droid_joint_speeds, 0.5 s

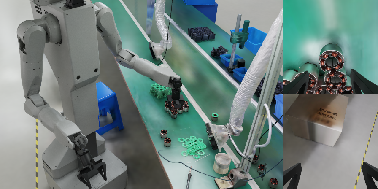R joints 5 -10 1 96 1 -37 0, 603 -291 156, 80 -9 -59, 3 -98 18, 89. L joints -12 27 13 -90 -57 40 82, 384 503 73, 0 0 -100, -62 -78 0, 60. Torso joints -151. Base. Camera 1449 -777 1317, -61 56 -56, 67 74 0

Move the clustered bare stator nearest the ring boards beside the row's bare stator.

[0.00, 0.00, 0.00, 0.00, 0.00, 0.00, 0.00, 0.01, 0.01, -0.02, 0.00, 0.04, 0.01, -0.01, -0.04, 0.33, 0.000, 0.000, 0.000, 0.000]
